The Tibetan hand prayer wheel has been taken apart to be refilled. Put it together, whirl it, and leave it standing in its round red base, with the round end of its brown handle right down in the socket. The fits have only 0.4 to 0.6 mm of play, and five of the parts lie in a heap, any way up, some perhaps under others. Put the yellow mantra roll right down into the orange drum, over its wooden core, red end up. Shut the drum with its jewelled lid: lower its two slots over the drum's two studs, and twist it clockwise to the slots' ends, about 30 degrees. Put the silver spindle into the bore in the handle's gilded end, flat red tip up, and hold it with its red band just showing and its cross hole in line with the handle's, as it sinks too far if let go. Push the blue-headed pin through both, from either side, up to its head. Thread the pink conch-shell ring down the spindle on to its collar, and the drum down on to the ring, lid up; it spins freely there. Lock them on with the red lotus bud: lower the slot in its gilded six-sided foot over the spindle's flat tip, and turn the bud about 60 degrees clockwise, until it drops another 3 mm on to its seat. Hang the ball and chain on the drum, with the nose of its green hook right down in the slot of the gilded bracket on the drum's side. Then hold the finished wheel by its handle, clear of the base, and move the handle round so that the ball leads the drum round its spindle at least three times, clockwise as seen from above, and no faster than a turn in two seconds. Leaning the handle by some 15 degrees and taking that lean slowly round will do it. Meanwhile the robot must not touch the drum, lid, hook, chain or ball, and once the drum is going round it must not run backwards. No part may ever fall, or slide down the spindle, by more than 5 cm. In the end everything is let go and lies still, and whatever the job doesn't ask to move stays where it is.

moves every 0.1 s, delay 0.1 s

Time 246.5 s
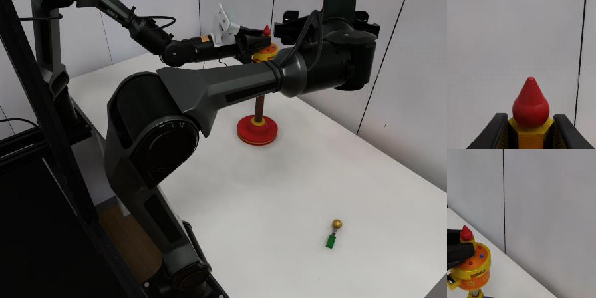C543 R546565408505520598600499495084 L531596453597497526526502403022

L499499500500521501490
L498499500500520501490
L498500500500519501490
L498500501500517501490
L498500501500516501490
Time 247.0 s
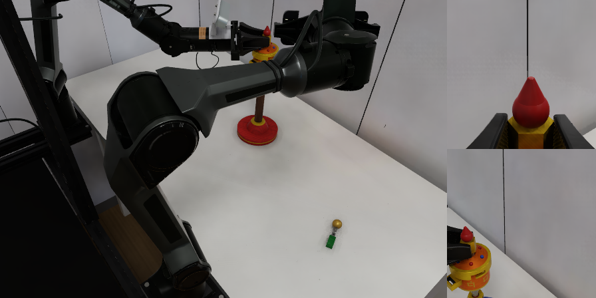C543 R546565408505520598600499495084 L531597452600498496496502400022

L499500501500514501490
L500500502500513501490
L501498502500512500490
L501499502500512500490
L500499503500511500490
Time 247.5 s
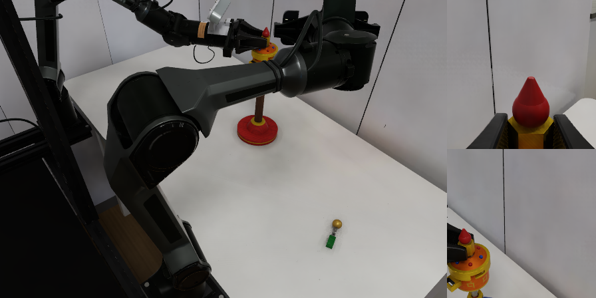C543 R546565408505520598600499495084 L530597452597500476476502403022

L500499503499510500490
L500500503499506500490
L501501503499504500490
L501501505
L501500505
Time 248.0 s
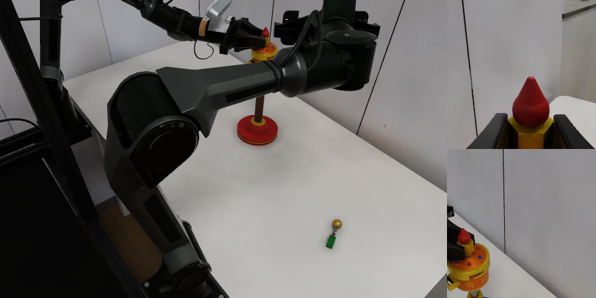C543 R546565408505520598600499495084 L530597452594499465465502406022

L501500505
L502500505
L502500506
L502500505
L501500503
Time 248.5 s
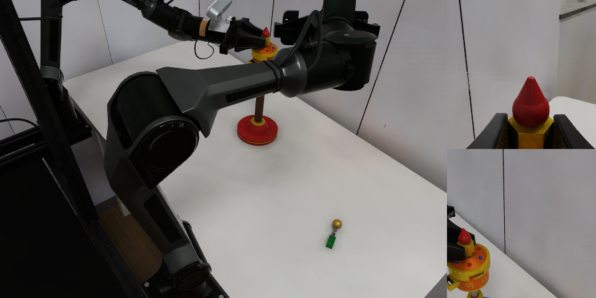C543 R546565408505520598600499495084 L530597452593499464464501407022

L500500502
hold
hold
L500500501500499500520
L500500501500499500520
L500500501500499500513
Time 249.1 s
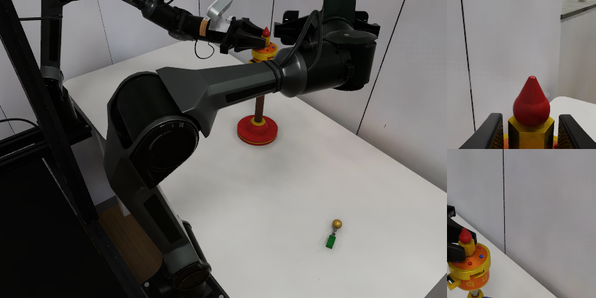C543 R546565408505520598600499495084 L530597452593499464464501407034

hold
hold
hold
hold
hold
